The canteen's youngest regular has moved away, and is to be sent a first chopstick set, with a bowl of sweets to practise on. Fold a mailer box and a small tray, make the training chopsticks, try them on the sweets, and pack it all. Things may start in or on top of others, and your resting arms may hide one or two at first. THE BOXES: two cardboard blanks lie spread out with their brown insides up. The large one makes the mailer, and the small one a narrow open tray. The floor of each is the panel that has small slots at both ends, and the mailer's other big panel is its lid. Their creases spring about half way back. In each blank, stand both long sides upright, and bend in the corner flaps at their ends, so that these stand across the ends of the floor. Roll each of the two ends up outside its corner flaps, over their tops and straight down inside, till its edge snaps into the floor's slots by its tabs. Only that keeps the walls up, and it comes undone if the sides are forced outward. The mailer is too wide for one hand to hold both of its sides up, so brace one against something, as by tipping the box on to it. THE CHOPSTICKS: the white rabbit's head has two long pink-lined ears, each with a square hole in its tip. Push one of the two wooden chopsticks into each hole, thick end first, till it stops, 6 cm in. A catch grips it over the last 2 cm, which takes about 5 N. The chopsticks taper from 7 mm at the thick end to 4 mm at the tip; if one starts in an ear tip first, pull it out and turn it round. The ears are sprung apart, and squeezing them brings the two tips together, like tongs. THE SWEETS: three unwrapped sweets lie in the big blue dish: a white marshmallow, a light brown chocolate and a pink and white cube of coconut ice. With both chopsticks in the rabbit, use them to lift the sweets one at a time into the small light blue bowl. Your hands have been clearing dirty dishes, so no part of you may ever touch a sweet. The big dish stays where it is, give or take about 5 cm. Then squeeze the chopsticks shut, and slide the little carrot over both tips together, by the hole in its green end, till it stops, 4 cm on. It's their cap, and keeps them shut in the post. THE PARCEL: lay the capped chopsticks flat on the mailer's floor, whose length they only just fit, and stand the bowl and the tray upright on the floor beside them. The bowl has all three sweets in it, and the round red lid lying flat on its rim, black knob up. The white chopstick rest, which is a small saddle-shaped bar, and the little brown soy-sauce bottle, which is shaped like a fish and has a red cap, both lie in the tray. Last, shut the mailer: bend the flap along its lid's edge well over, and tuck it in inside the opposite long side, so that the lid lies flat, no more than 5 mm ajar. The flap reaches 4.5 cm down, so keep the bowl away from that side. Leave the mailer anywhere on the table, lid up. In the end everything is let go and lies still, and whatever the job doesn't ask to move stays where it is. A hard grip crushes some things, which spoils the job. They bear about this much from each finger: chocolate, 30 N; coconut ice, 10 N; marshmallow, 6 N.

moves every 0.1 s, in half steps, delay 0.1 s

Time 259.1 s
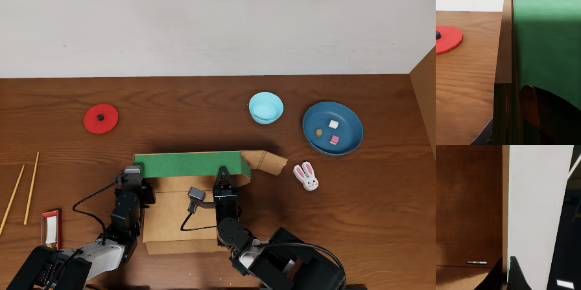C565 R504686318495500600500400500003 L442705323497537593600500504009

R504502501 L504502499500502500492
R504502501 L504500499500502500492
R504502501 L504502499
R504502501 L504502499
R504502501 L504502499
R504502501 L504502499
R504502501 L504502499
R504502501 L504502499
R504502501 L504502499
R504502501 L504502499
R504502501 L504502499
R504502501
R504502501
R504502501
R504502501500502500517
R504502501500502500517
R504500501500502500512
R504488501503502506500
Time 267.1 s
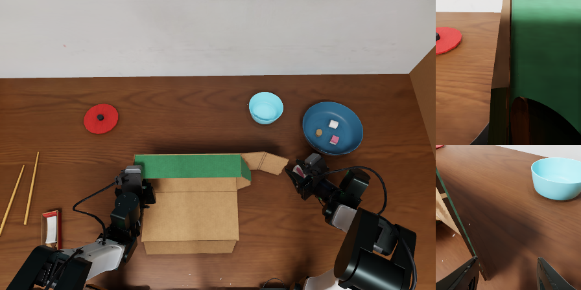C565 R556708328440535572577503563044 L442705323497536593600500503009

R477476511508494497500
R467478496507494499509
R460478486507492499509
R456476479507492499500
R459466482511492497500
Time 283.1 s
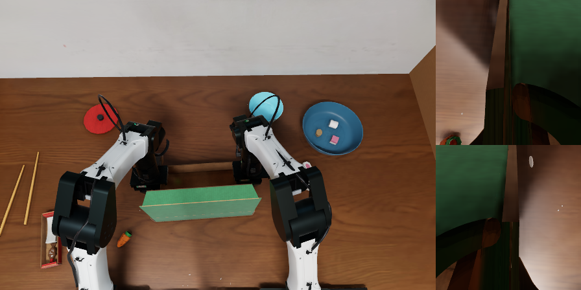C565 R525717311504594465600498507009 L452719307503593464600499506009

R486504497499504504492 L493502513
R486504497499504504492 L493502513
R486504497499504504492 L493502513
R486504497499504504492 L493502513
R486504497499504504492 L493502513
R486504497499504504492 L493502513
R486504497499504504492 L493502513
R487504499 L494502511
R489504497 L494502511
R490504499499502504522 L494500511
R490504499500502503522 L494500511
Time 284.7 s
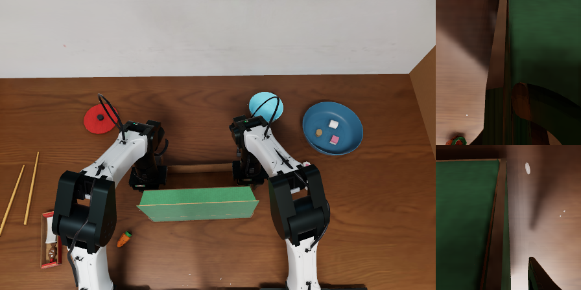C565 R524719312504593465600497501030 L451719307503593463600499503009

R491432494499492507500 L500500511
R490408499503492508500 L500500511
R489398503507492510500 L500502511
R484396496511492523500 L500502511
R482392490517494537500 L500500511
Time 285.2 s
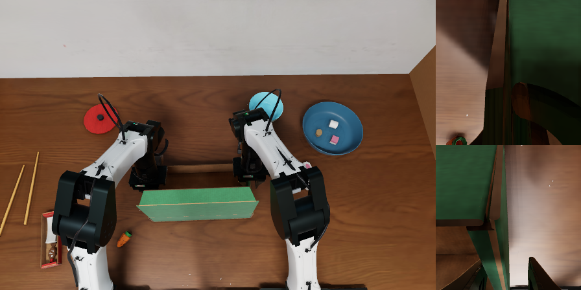C565 R525710311505592461600496501030 L451719307503593463600498503009

R476394476521496555491 L500500508
R472398463523494568491 L500500511
R466408449521492575485 L499500510
R462414445521490581489 L500500511
R456422442520488576494 L500502511504496501492
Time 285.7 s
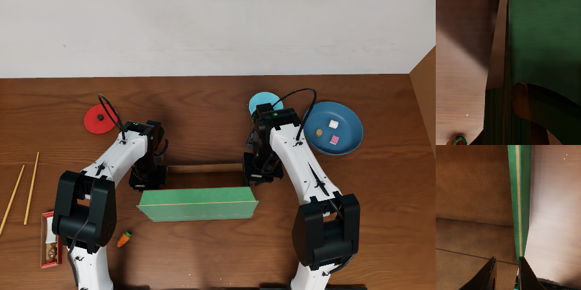C565 R524695308475593472597525494013 L451719307503593463600498503009

R450426442521486572500 L500500511504496501492
R447448437519484552500 L500500511504496501492
R447466431516484535500 L500500511504496501492
R460478424511486523500 L500500511504496501492
R471482415509488517500 L500502511504496501492
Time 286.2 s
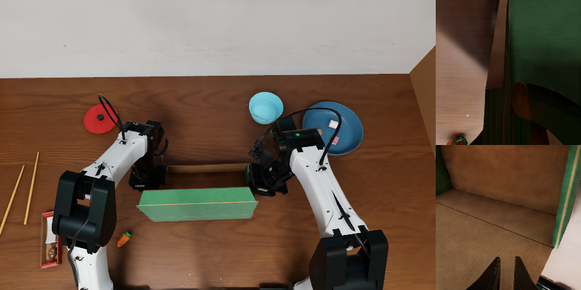C565 R519689298449583479586551496010 L451719307502593463600498503009

R480486412509490514500 L500500511504496501492
R484490414509490511500 L501500510504494501492
R486502421509488511500 L501500510504494501492
R487514425507488510500 L501500510503492503492
R490514442504490510500 L501500510503492503492
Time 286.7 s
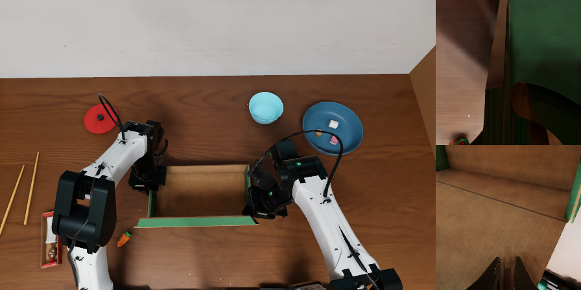C565 R518691285447582480584554498010 L450719307502593463600498501009

R491508458504490510500 L503500511504492501492
R497484489506490508500 L503500511504492501492
R501464510506488508500 L503500511504492501492
R503448531509488508500 L503500511504492501492
R504444547513488510500 L503500511504492501492
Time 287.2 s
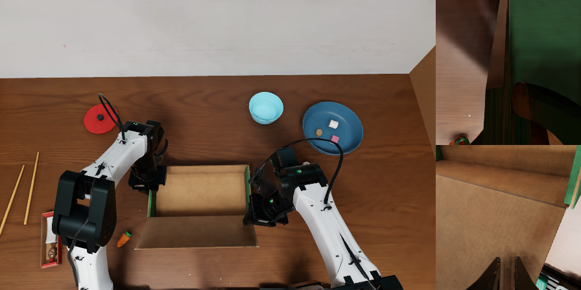C565 R519692283447582478584554495010 L450719307502593463600498501009

R510446544514486508500 L503500511504492501492
R516448541514486508500 L503500508503492503492
R524454541520490508500 L503500508504494501492
R531458539528494508500 L504500507
R540462531533496507500 L504500507
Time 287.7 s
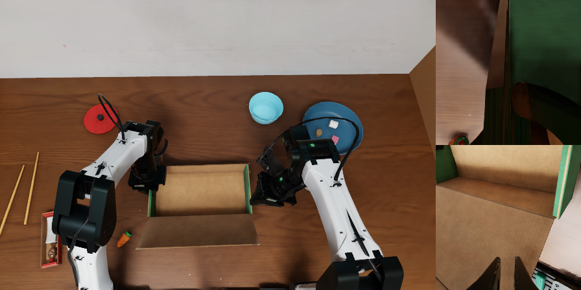C565 R523684294445582482583555494010 L450719307502593463600499503009

R544462527534498506500 L504500507
R548460525535498504500 L504500507
R548456525538498504500 L504500507
R527458515534492503500 L504500507
R507462504528488503500 L504498507
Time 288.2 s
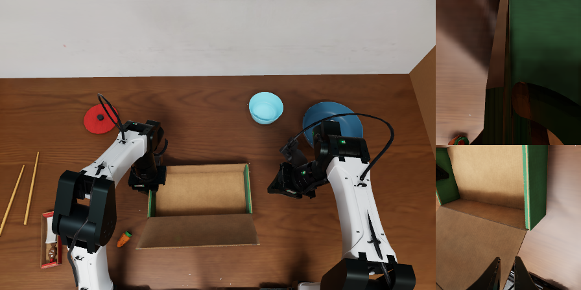C565 R535681301443582495582556491010 L450719307502593463600499503009

R493466499524484501500 L504500507
R492468497523486503500 L504500507
R492468497523486503500 L504498507
R491468494521486501500 L504500507
R491468494521486501500 L504500507
R493468496521486501500 L504498507
R493468496521488501500 L504500507
R491470494521488501500 L504498507
R491470494520488503500 L504500507
R491470494520488503500 L504498507
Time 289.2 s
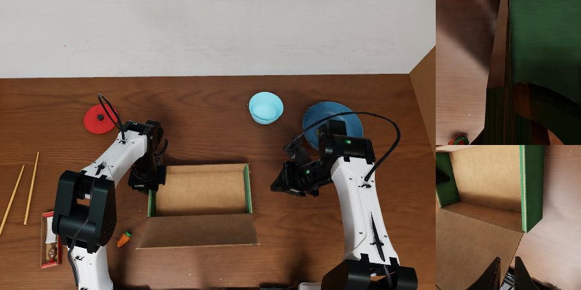C565 R536681301443582497582556493010 L450719307502593463600499503009

R491470494520488503500 L504498507
R491472494520488503500 L504500507
R491472494520488503500 L504500507
R491472494520488503500 L504498507
R490470493520488503500 L504498507
R490470493520488503500 L504500507
R491476494517488503500 L504500507
R493482496511488503500 L504500507
R493484496511490503500 L504498507
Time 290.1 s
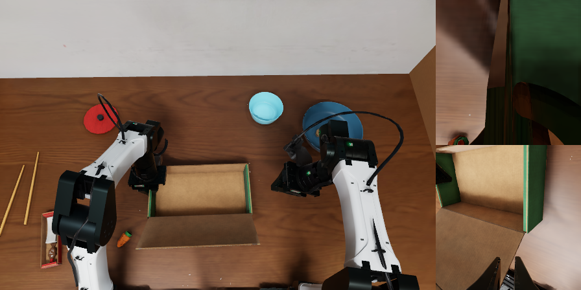C565 R536679301444583500583556497010 L450719307502593463600500503009

R492484497511490503500 L504498507
R493484496510490504500 L504500507
R493484496511490503500 L504498507
R493484496511490503500 L504498507
R524510504533492493523 L504500507503498500522
R559534514554492483523 L504500507503498500522
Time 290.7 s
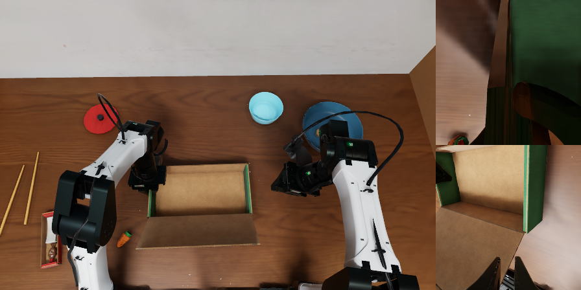C565 R536679302444583502583556499015 L450720308502593464600499504012

R583554504562492474534 L503468500500498500515
R588564497564490470523 L501436490
R586570498562488469536 L501414490
R585572497561486467526 L501402493
R579572497559486466512 L486382489511500497500
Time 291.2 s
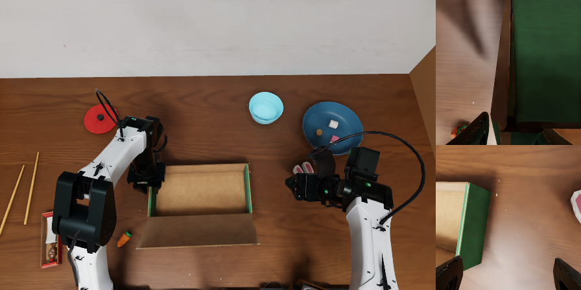C565 R556691309461581543592536515073 L450714308501592462600501504029

R574572497561484467500 L467368482518498499500
R568570497562484469500 L441360469527496498511
R562570497561482470500 L421364458531496500511
R523554489535480484500 L402380440533498501515
R483538480510480499500 L391402423530500504510
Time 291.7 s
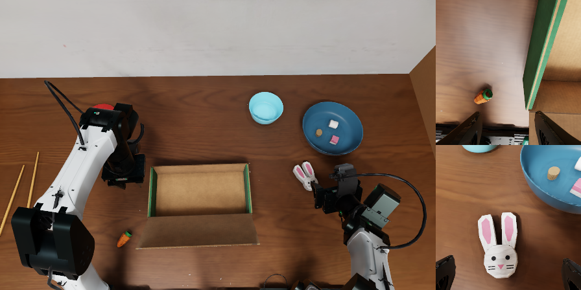C565 R579704313482561577598502521080 L439691306503597477599500511042

R467510487506480500500 L382430414530502507515
R475502492506484497500 L378448413530504507510
R477506492504488499500 L375476413533506507515
R480506492501490499500 L377496414533508507511
R479508490501490499500 L385526411530510507505
